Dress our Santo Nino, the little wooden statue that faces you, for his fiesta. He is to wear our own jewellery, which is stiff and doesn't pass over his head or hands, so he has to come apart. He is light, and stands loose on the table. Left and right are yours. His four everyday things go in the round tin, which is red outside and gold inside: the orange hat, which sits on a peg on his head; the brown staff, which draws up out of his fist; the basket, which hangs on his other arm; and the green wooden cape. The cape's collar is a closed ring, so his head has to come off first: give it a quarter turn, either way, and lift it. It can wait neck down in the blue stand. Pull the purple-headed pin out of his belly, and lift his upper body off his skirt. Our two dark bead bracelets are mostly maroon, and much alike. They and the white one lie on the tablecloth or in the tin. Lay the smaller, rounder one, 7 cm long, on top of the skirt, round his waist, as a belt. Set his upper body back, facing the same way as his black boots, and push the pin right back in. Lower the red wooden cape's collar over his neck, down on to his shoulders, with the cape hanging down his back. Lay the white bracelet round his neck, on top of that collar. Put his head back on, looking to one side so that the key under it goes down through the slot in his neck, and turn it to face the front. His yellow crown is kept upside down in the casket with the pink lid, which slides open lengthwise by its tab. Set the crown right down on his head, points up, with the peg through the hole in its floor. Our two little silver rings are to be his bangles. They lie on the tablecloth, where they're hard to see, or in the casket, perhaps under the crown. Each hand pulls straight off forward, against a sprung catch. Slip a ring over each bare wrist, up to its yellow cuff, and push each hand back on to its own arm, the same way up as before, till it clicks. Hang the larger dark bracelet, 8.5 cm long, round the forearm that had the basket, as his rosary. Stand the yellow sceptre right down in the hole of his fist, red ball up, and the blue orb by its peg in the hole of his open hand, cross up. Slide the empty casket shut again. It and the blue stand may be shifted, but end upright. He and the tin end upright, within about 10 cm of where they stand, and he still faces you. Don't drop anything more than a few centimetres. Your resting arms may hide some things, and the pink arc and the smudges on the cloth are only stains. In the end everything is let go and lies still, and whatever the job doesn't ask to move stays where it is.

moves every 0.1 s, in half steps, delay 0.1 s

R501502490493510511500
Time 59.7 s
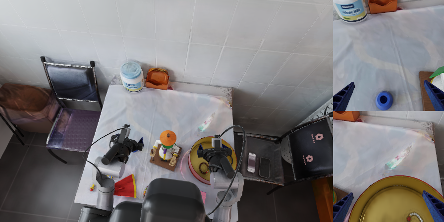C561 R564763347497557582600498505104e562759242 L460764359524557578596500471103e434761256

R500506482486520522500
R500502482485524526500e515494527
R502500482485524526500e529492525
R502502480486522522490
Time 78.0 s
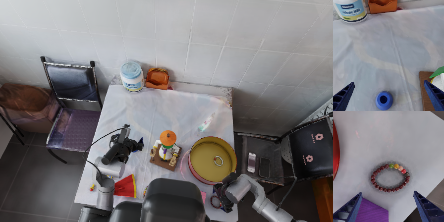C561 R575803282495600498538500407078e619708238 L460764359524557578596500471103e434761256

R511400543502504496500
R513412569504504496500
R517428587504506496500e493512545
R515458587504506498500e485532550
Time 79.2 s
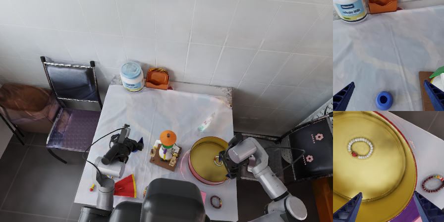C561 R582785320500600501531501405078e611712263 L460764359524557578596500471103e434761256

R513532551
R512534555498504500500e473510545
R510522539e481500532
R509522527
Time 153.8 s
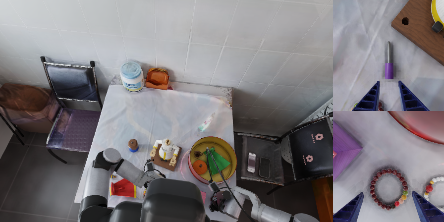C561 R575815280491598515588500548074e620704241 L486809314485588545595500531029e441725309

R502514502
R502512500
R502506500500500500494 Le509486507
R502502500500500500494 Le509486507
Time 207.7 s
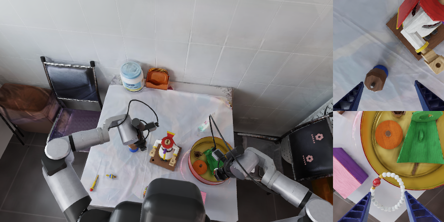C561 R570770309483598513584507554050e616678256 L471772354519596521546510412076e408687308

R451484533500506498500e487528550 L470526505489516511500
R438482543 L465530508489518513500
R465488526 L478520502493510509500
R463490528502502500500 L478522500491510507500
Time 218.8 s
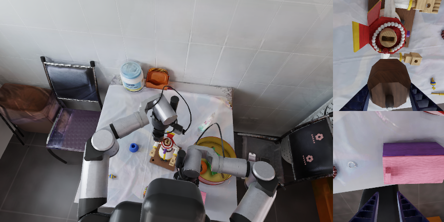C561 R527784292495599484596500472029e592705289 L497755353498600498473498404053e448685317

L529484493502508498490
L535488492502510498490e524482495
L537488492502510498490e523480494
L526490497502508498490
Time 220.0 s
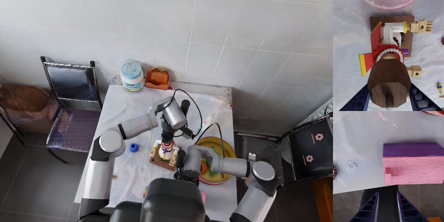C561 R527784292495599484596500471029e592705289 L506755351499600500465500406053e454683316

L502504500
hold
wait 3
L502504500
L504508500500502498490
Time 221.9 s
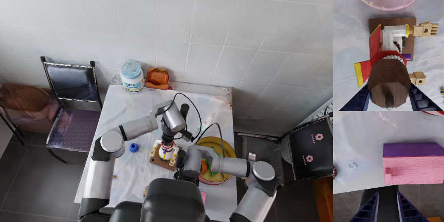C561 R527784292495599484596500471029e592705289 L507761350500600500464500407053e454686316

hold
L500500500500454500490
L500500500500410500490
L500500498498400500490
L500500498498398500490
L500500498498398500490
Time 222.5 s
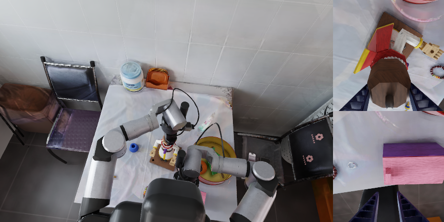C561 R527784292495599484596500471029e592705289 L507761351500600501536500407053e456686316

L500500496498398500490
L502500496498398500490
L502500498498400500490e496512502
L502500498500446500490e496512502
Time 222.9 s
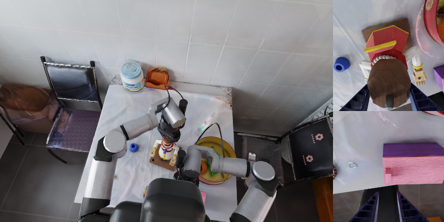C561 R527784292495599484596500471029e592705289 L507761351500600500592501460053e456686316

L502500496500490498490
hold
hold
hold
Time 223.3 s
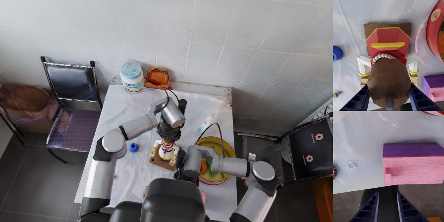C561 R527784292495599484596500471029e592705289 L507761351500600501593500464053e455687316

hold
R499528494 L500500498498500500517
R499552490 L500500500498500500517
R499538486 L500500498500500500514
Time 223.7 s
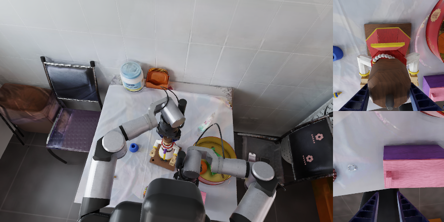C561 R527789291495599484596500471029e592706289 L507761351500600500593500464068e455687316

R499522492 L500478498
R498518496 L500462500
R499518494 L502456502
R500514496502500500500 L500466500
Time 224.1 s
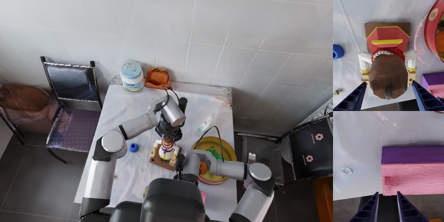C561 R527793290495599484596500471029e592709288 L507756350500600500593500464069e456685316

R500512496 L500472500
R497510494 L500476500
R498506496 L500482500
R498508496 L500490500e504480496
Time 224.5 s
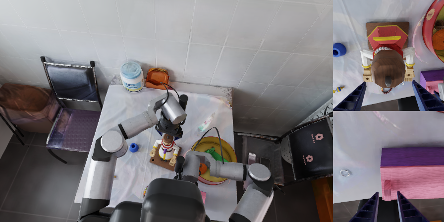C561 R527795290496599485596500471029e591711288 L507752350500600501593500464069e456682315

R498510498 L500494500e506482495
R500512496 L495496507
R500512496 L498498502
R498512496
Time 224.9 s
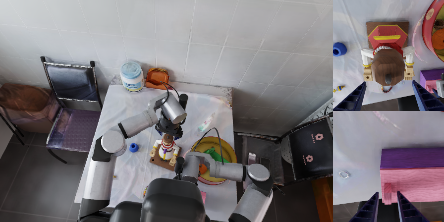C561 R527797290496599485596500471029e591712288 L507751350500600500593500464069e456681315

R498508498500500500471
R500502498500500500471
R500500498500500500486
R500500498498500500491
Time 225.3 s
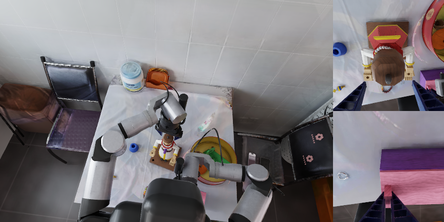C561 R527798290496599485596500471010e591712287 L507751350500600500593500464069e456680315

R500500498498500500491
R500500498500500500491
hold
hold
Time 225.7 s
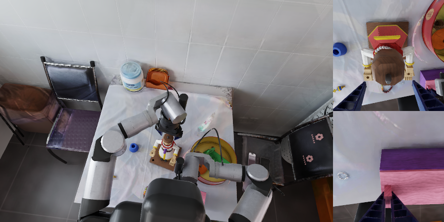C561 R527798290496599485596500471010e592712287 L507751350500600500593500464069e456680315

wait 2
R514502495
R527504491
R550504483
R566504479
R572502476
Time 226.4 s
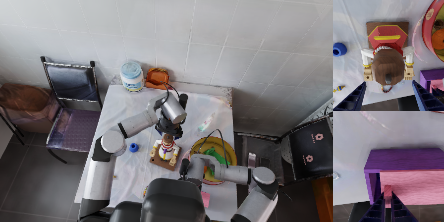C561 R536798287495599485596501472010e598710283 L507751350500600500593500464069e456680315

R541502486
R535502488
R543502485
R545502485e528494465
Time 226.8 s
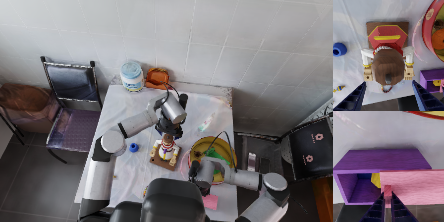C561 R545798284495599485596500472010e605707276 L507751350500600500593500464069e456680315

R535502488e521498470
R527502491
R523502492
R515502494
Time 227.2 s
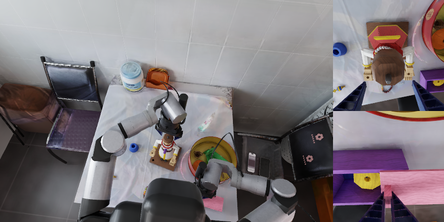C561 R551798283495599485596500472010e609705271 L507751350500600500593500464069e456680315

R512502495
R514502495
R514502495
R514502495
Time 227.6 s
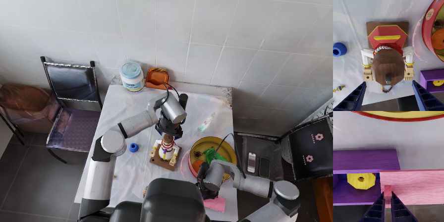C561 R553798282495599485596500472010e610704269 L507751350500600500593500464069e456680315

R514502495
R512502495
R508502495
R504502498
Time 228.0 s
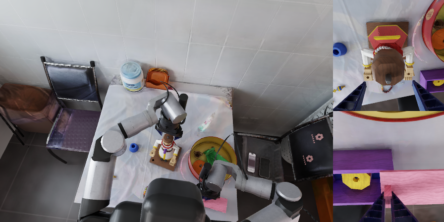C561 R555798281495599485596500472010e611703268 L507751350500600500593500464069e456680315

hold
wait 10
R504502498498500500517
R504502498498500500517
R502500498500502500512
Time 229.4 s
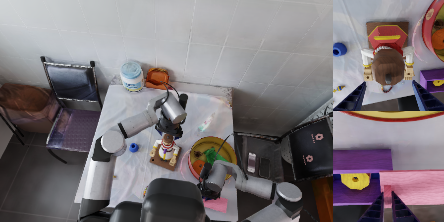C561 R555799281495599485596501472024e611703268 L507751350500600500593500464069e456680315

hold
hold
hold
hold
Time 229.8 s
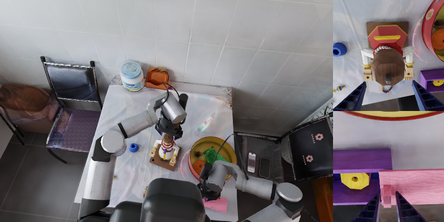C561 R555799281495599485596501471025e612703267 L507751350500600500593500464069e456680315

R502478504
R503454508
R472458499504498496518
R448476483507496493518
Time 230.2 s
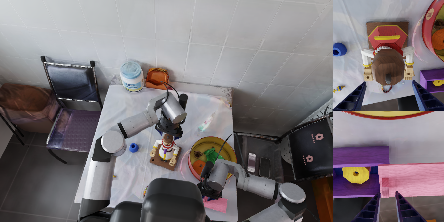C561 R554793281497599486595498470033e611701269 L507751350500600500593500464069e456680315

R441484476508492497509
R456488481508496499513
R462494486508500499513
R468496487506500499507
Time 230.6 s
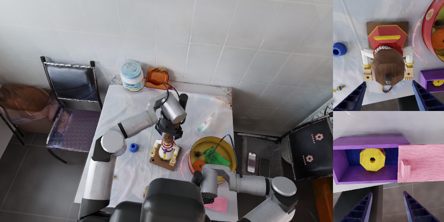C561 R545790277500600491596498471054e607704274 L507751350500600500593500464069e456680315

R475496489504498502500
R479496492504498502500e490518505
R483498494e490518505
R483498494504500502500
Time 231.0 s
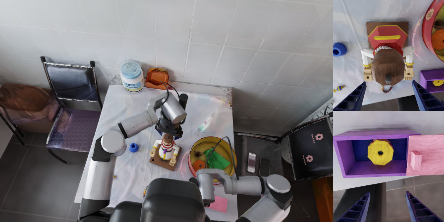C561 R540790275499600494596499471055e605707276 L507751350500600500593500464069e456680315

R487498495
R487498493
R487498495502500500500
R488498497
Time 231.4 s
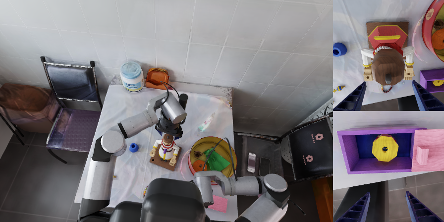C561 R538790274499600496595499470055e603709277 L507751350500600500593500464069e456680315

R492500497
R498500500
hold
hold
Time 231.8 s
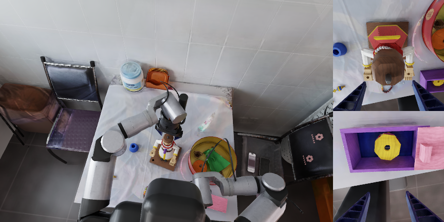C561 R537790274499600496596500470055e602710278 L507751350500600500593500464069e456680315

R505512528494508497500
R512524553487518491500
R509518547491516493500
R509522543489514493500
R511528549485516492500
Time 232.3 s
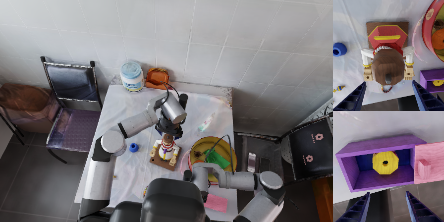C561 R540794282504599487592492462055e600711281 L507751350500600500593500464069e456680315

R511522543491514491500
R504526518498508496500
R500534500
R502524498
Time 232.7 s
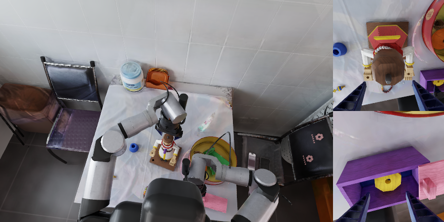C561 R541800287506598483589487456055e597713282 L507751350500600500593500464069e456680315

R502520496
R500522498
R499522494e495522492
R498514498e495518494
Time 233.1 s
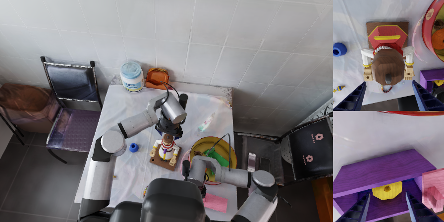C561 R542804286506598483589487456055e597716281 L507751350500600500593500464069e456680315

R498510498
R498510502
R498512498
R500514498
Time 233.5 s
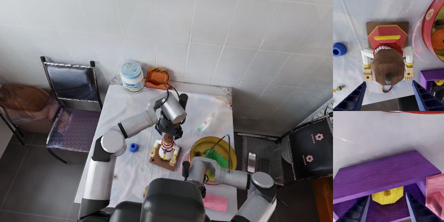C561 R542807286506598483589487456055e596718280 L507751350500600500593500464069e456680315

R500514498
R500512498
R498508498
R498502500498500500494
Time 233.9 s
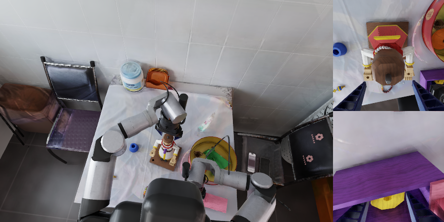C561 R542809285506598483589487456055e596719280 L507751350500600500593500464069e456680315

R500500500498500498494
R500500500500500500488
R498500500500500500488
R498500500500500500488
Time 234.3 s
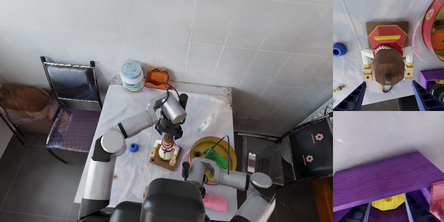C561 R542809285506598482589486456049e596719280 L507751350500600500593500464069e456680315

R498500500500500500494
R498500500500500500494
R498500500500500500494
R498500502500500500504
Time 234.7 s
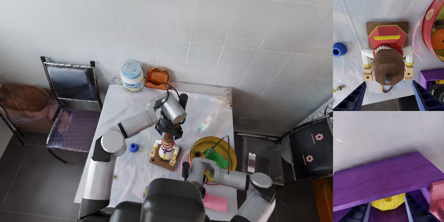C561 R542809285507598482589486456049e596718280 L507751350500600500593500464069e454681315

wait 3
R498470502 L491502487491494491494
R500440500 L481506476482490482494
R498446502 L482510480484492484500
R498446504 L485510475482492484500
R498434502502500502500 L484508467480488478500
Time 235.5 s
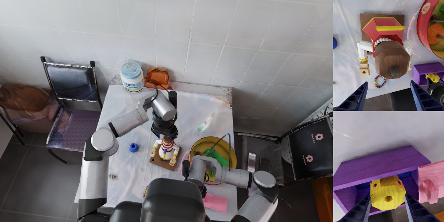C561 R542798285507598481589486456049e598714281 L504752346513599489594485471064e445683317

R499446506 L484508478484490484500
R496466515513496513500 L481508474482490484500
R492470523522494522500 L480508464477486476500
R491474525527492525500 L470514465477482474500
